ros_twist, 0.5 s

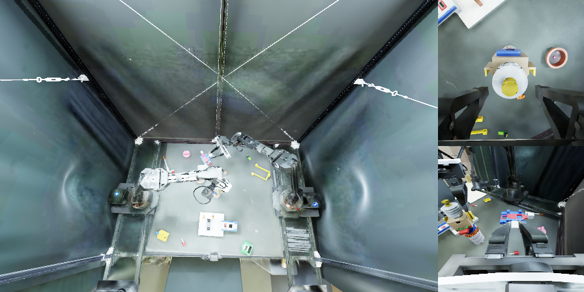R 236 37 219, -49 83 -26, 86 51 0, 15. L 59 -11 217, 0 2 -100, 59 81 2, 63. Camera -196 16 1252, 43 -2 -90, 1 -100 3

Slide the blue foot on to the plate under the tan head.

right_twist: {linear: {x: 0.000, y: 0.000, z: 0.000}, angular: {x: 0.00, y: 0.00, z: 0.00}}
right_gripper: {position: 0.000}
left_twist: {linear: {x: 0.001, y: 0.001, z: -0.023}, angular: {x: 0.00, y: 0.00, z: 0.00}}
left_gripper: {position: 0.063}
